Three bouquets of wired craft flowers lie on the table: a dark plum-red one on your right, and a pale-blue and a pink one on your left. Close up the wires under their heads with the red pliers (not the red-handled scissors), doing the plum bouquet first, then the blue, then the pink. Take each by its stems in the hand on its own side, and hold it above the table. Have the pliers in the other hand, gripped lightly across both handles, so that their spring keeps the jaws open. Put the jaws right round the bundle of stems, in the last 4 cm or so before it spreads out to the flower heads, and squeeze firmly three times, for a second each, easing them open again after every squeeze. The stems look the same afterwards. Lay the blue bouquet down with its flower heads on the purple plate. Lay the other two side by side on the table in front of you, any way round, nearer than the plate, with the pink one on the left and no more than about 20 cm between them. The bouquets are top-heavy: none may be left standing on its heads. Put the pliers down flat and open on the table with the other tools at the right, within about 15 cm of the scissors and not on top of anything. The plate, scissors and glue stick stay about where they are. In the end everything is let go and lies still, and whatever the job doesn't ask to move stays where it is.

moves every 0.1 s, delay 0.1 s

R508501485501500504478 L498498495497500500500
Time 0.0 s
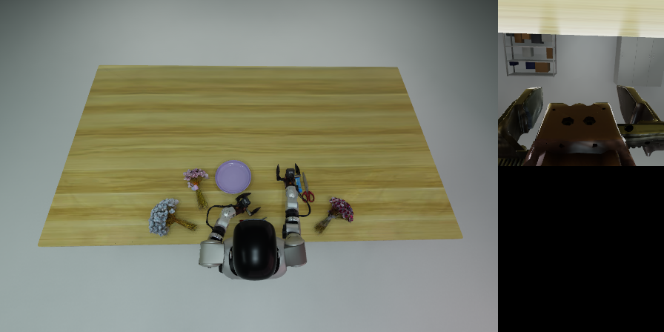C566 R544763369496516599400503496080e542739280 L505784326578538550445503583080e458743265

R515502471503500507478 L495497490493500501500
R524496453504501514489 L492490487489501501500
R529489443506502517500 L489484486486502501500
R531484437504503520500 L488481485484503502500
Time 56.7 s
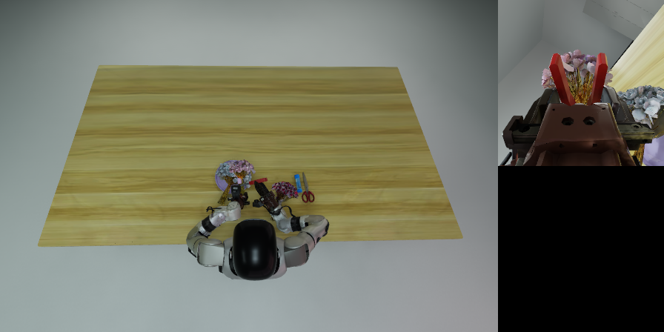C566 R505737337444482581528588539045e562723287 L490754327520572567404527499027e444735276

hold
R500497500
R500497500
R500497500
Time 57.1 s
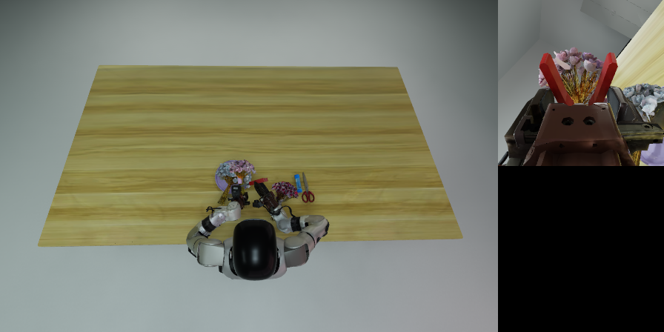C566 R505738337444483581528588538055e562723287 L490754327520572567404528499027e444735276

R500498500501500500506
hold
R500498500501500500490
hold
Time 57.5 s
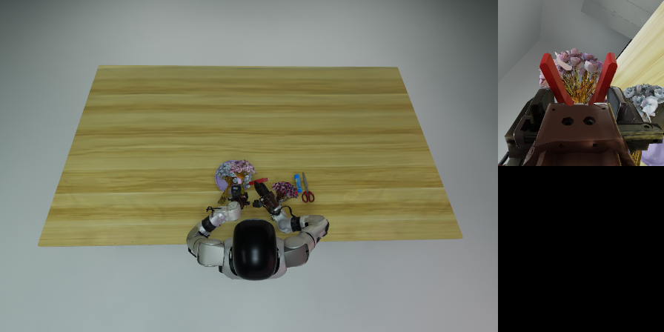C566 R505738337444483581528588538054e562723287 L490754327520572567404527499027e444735276

R499499500501500500462
R500500500500500500465
R500501500499500499471
R500501500499500499471
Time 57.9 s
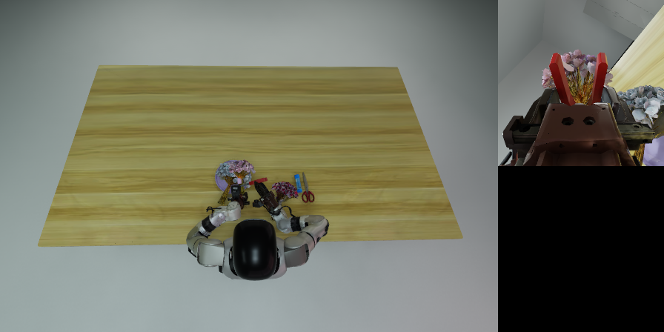C566 R505737336444482581528588539044e562723287 L490754327519572567404527499027e444735276

R500501500499500500471
hold
hold
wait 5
R500501500500500500514
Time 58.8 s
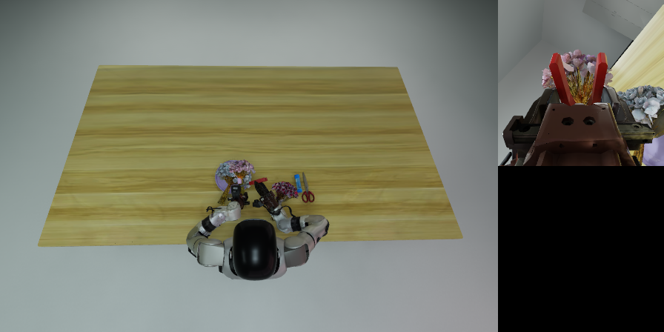C566 R505737337444482581528588539044e562723287 L490754327520572567404527499027e444735276

R500501500500500500508
hold
hold
hold
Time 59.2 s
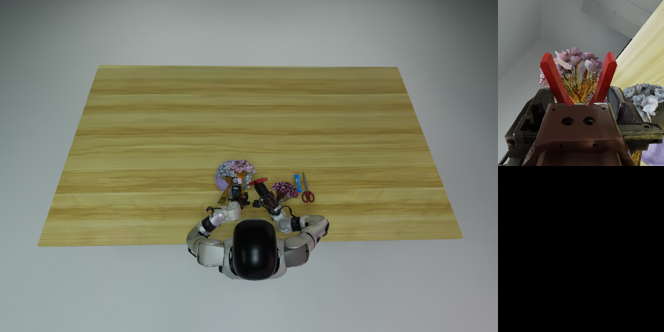C566 R505738336444483581528588538055e562723287 L490754327520572567404528500027e444735276

hold
R500499500501500500507
hold
hold
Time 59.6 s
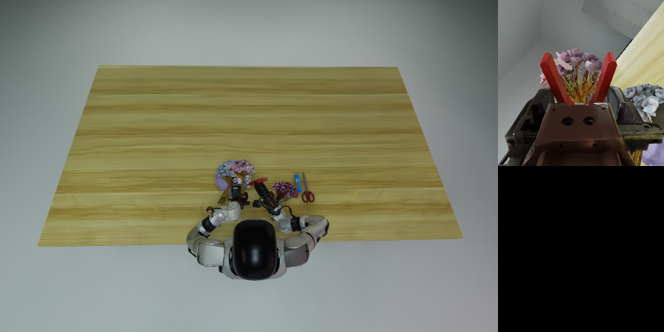C566 R505737336444483581528588538055e563723287 L490754327520572567404528499027e444735276

R507497501
R513494501
R521493501
R525493500
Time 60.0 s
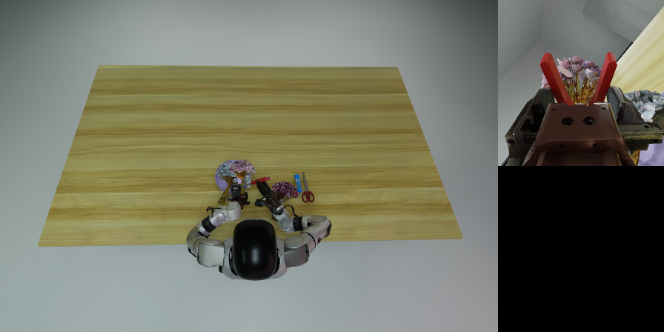C566 R508736337444482581529587540055e565721285 L490754327520572567404528499027e444735276

R530496498496503504500
R532500496493506508500
R536504494489513515500 L498502495506506501490
R541506495487519520500 L496505490512511502490
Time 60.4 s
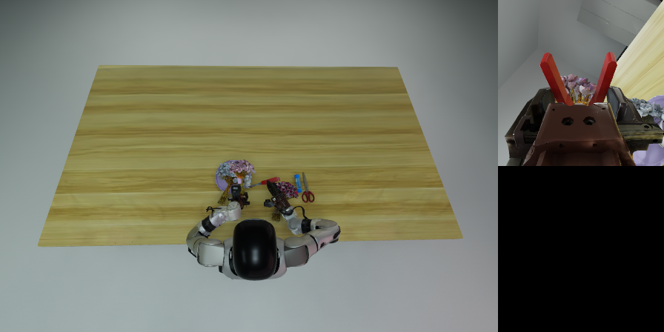C566 R520736336450484585527591533055e571717280 L490754327521572567404528500027e443735275

R544508494485523524500 L491501485519520507490
R546509495485525525500 L491494483524527509490
R545511495485526527500 L491496478523531514490
R544513495486526528500 L495501474519532517490
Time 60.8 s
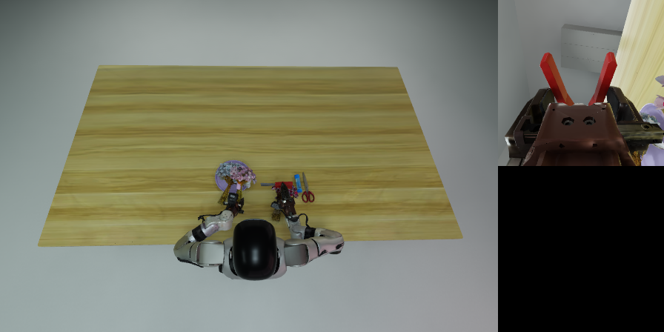C566 R535740333480492598506599509055e574719271 L486755321532560573405517528027e433730266

R542515494486525529500 L504520471506528519490
R540516494486524529500 L510538468494524521490
R538517494487523531500 L515555469483517519490
R537518494487523531500 L512564470477512518490
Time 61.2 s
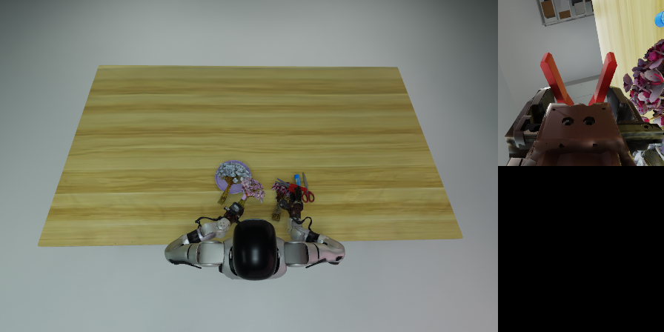C566 R551747330513510599474596494055e574721262 L488762312543563565419496558027e429726263

R536520494488523532500 L509561475479507513490
R535521494487522533500e498503482 L503556479482504510490
R535524494487521533500e498503484 L499545487490502506490
R535524494487521532500 L497537494495501504490
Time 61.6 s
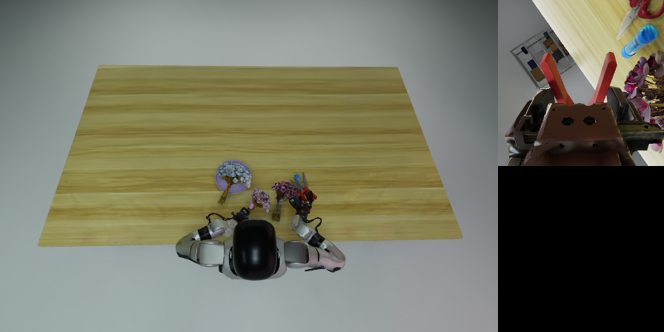C566 R564755327532535588438578491055e574722256 L492781305538581545424499566027e436732268

R534525495487521533500 L497528497
R533528493487520534500 L498522497
R533531492486520534500 L498513497
R532533492486519534500 L499507496
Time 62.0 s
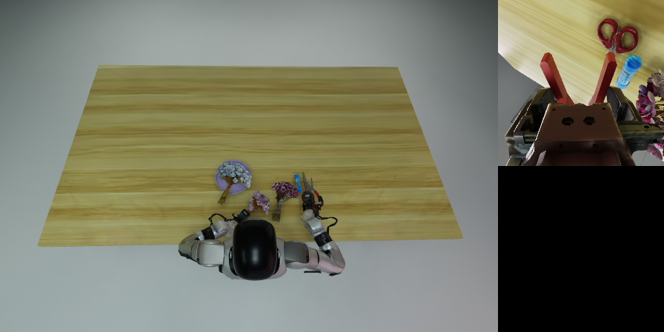C566 R576765325534562570412548500055e573722254 L492789305537582543425499566027e438734268

R530536492485518533500 L500503496
R529539491485517532500 L500503496
R526536491487514526500 L499503496
R522535489489510520500 L499503496
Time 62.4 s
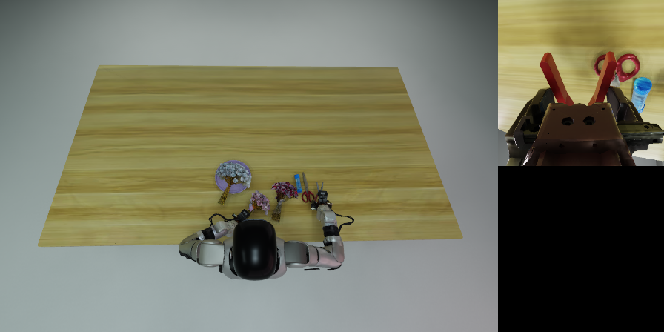C566 R586777324518583552402513514055e574722260 L492790305537582543425499566027e439734268

R516532489492506512500 L500502497
R513529492495503506500 L499501498
R509522494498501502500
R508516496
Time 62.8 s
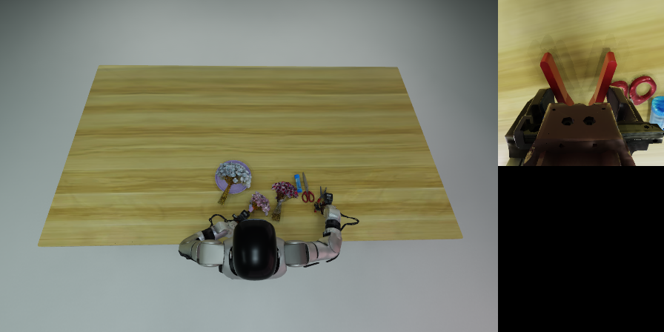C566 R590788322508590544402499521055e572723268 L492791304537583543425499566027e439734268

R506507497
R504502499
R502500499
R502500499
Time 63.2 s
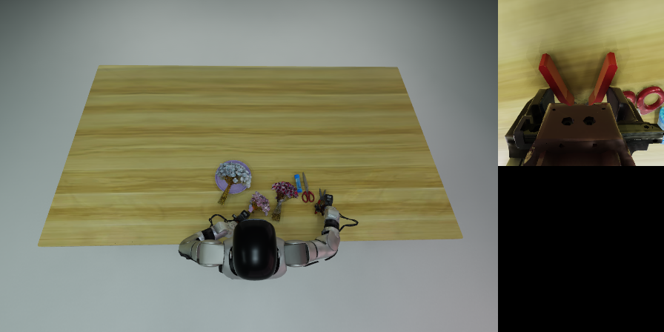C566 R591791321509589544402499521055e571724269 L492791304536583542425499566027e439734268

R502500499
R502500498
hold
hold
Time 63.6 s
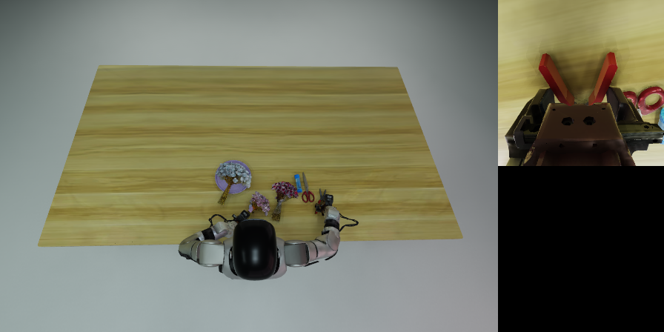C566 R592791321509589544402499521055e571724269 L492791304537583543425499566027e439734268

hold
hold
R500500500500500500525 L500500500500500500540
R500500500500500500525 L500500501500500500540
R500500500500500500513 L500500500500500500532
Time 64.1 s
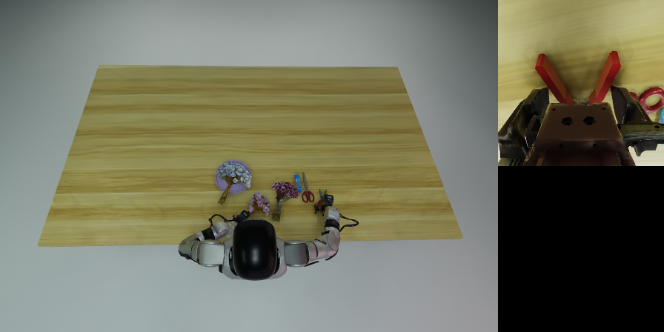C566 R592791321509590544402500521072e571724269 L492791304537583543425499566044e438734268

L500500500500500500512
R501493500 L500493500
R501486501 L499486500
R504474502 L494474501
